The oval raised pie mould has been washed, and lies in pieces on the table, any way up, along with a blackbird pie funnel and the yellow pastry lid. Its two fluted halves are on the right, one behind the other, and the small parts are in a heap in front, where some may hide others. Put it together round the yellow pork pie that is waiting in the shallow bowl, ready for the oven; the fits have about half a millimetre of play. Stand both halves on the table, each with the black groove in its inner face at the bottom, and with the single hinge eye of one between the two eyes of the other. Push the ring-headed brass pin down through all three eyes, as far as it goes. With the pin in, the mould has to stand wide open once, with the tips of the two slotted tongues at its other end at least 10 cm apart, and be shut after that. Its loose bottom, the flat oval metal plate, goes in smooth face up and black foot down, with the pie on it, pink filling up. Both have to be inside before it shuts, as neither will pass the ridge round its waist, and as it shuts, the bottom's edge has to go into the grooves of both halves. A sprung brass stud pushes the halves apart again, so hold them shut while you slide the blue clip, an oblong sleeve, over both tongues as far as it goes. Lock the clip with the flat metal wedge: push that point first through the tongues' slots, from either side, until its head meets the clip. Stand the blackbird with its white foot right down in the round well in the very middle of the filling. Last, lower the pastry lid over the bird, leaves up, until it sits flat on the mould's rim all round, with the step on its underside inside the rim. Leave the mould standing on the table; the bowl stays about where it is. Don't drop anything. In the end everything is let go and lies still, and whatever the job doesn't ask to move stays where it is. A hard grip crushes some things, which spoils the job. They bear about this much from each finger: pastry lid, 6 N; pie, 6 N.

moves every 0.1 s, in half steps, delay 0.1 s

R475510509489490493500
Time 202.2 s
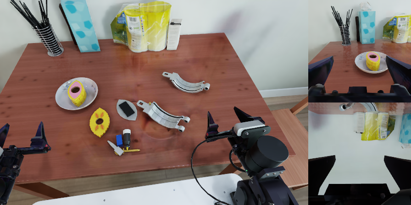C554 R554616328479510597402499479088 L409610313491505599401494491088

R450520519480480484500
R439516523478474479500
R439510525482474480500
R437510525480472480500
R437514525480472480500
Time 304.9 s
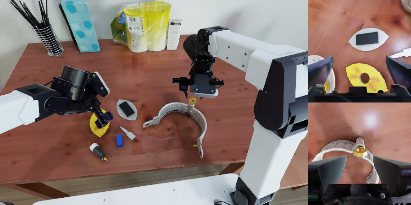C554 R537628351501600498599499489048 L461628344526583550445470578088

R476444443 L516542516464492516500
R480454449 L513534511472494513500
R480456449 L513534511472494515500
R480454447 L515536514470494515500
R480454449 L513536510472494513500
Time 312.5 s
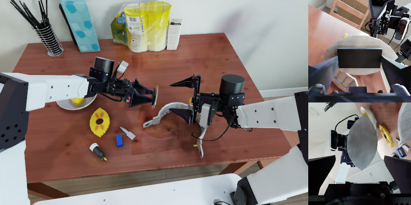C554 R514618342404513525500588453088 L501620346597519489500549587072

R493492505502506518500 L515470494505508476490
R493492507502508518500 L513474491504506478490
R497492506503506512500 L509476493504504484490
R500492504501504506500 L504480496505504491490
R500494504 L500486498504504496490
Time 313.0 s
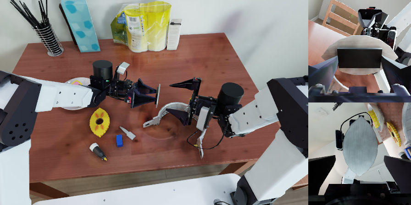C554 R513617342404503527489588454088 L504617345599507487508549587072

L500490498
L500492498
L500492498506502497490
L500492498506502497490
L500494498
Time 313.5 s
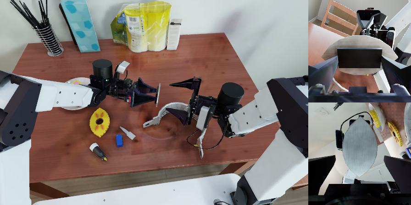C554 R513617342404502527489588454088 L504616345599507486509547588072

hold
hold
hold
R488500503
R477500505
R475500509
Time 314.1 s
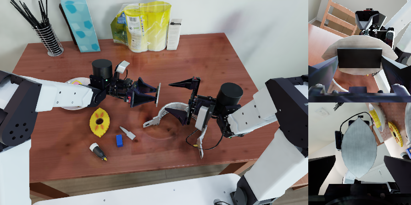C554 R511617342404502527489588454088 L504616344599506485510547588072

R481500510
R483498508
R485498506
R485500506
R489500505
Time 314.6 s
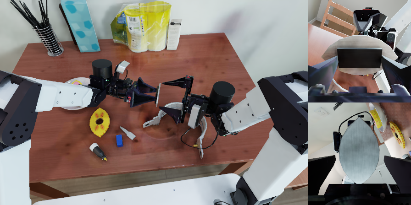C554 R506617344404502528489588454088 L504616344599506486510547588072

R489498505
R489498505
R494500503500502500460
R498502502500502500460
R500502502500502500460
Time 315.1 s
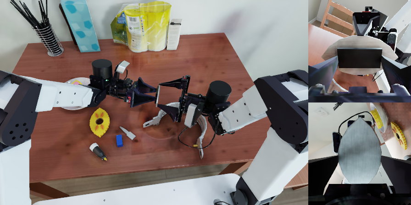C554 R505617344404502528489588454076 L504616344599506485510547588072

R500502502500500500460
R500500502500500500460
hold
hold
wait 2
L500498500500500500514
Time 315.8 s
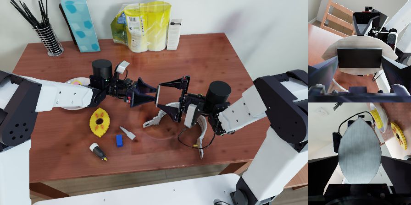C554 R504617345404502528488588454076 L504616344599507486510547588072

L500500500500500500513
L500500500500500500511
L500508502
L498508502
L498508502
L498508502
L469506507
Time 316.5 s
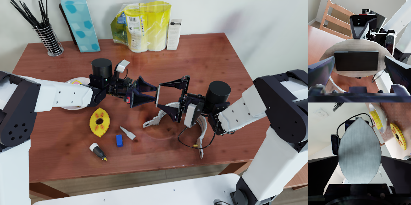C554 R505617345404502528488588454076 L504615344599506485511546588083

L441504509498498504500
L441498507
R506506497498500486490 L450494494507498513500
R513512491497500470490 L453498485511498525500
R517524490495498459490 L454500479514498536500
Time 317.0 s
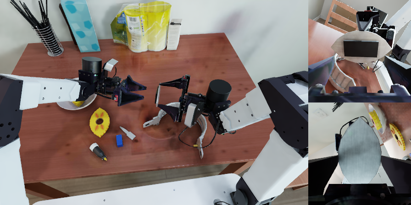C554 R505616344405509529495589455076 L492615345598514488504546589083

R518534486493498455490 L452508479516496540500
R520536484491498455490 L455510475515496542500
R520534482493498455490 L454506477518496540500
R518532480493496455490 L454502481518494540500
R518530480493496455490 L456502483518494540500
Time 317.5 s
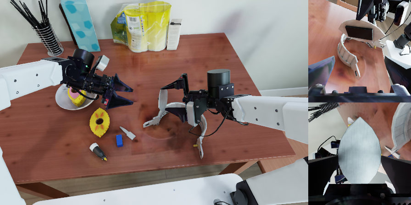C554 R510622342414542527525583451076 L481616341589546496487534593083

R518526480493496457490 L456502483516494540500
R518524480493496457490 L454502481516494540500
R518524480493496457490 L454502481514494540500
R520522480493496457490 L454500481516496540500
R521522478493496457490 L454502481513496542500
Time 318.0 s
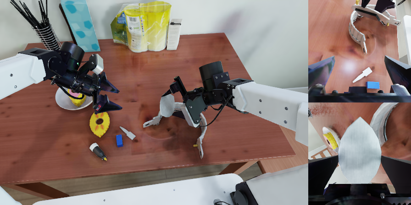C554 R514626340433570524552568448076 L471616338570571507474515595083

R520522480493496457490 L454500481513494542500
R520524480493496457490 L454500481514494540500
R522524480493498459490 L454500481516494540500
R523522478493498459490 L454500483516494540500
R524522481493498457490 L454498483516494540500
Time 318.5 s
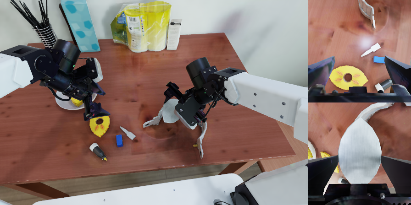C554 R518631337459589521572545447076 L461616334543588520468495595083

R524520481491496457490 L452496483516494540500
R524520481491498457490 L452496483514494540500
R525520479491498457490 L451496484514494540500
R527520479493500457490 L451496484516494540500
R528524481493500457490 L469496488511496525500
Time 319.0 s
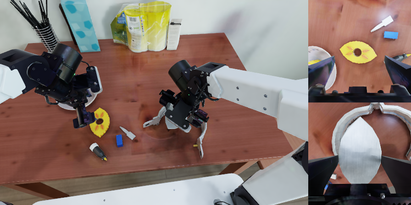C554 R522635334490598517584517448076 L450616330512594531470473592083

R528528481493500457490 L487496494505496509500
R523540489493500471490 L498496498
R517546494494500485490 L500496500
R512540499497500494490 L500494500
R508532501 L500494500
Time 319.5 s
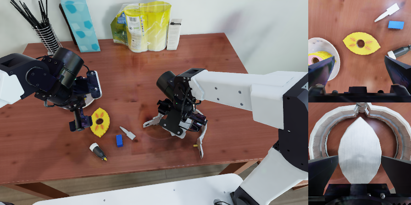C554 R525643333508599515585500448076 L449616329508594533470470591083

R508528501 L500496500
R508526499 L500498500
R506522497 L502498498
R506518497
R506518497
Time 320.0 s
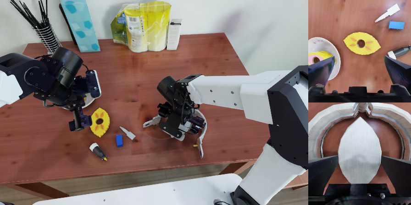C554 R526649334508598515585501447076 L449616329508594534469470590083

R509518495
R507518495496498498490
R507514495496498498490
R507508495
R507504493494498495490
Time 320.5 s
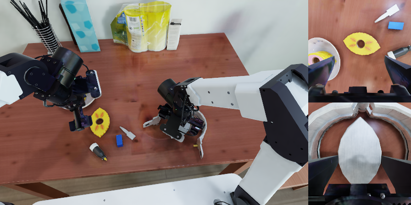C554 R526651334508598516585502447076 L449616329508594534470470590083

R507502493494498495490
R507502491494498495490
R505502491
R505502492
R502502496
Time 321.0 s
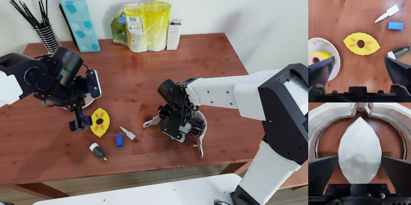C554 R527652334509599514585499448076 L449616329508594534470470590083

hold
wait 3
R500504500
R502508502
R504512504
R503512506
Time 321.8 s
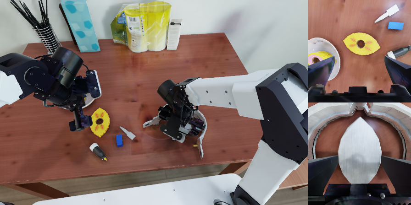C554 R527653334510599513586498448076 L449616329508594534470470590083

R504512504
R504512504
R502510502
R500504502
R502504502
